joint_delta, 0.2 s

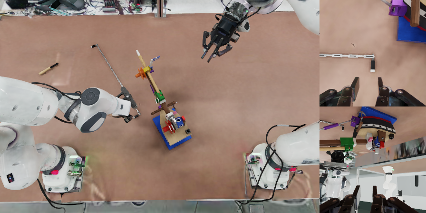R joints 0 13 19 -104 48 76 49, 371 -178 374, -73 56 -40, -60 -80 -2, 22. L joints -68 -2 8 -166 -17 179 14, 223 188 86, 13 -23 -96, -84 -55 2, 32. Camera -85 18 1042, 34 0 -94, -1 -100 -1

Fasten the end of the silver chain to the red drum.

R500500500500500500500499 L497541472531409505580499
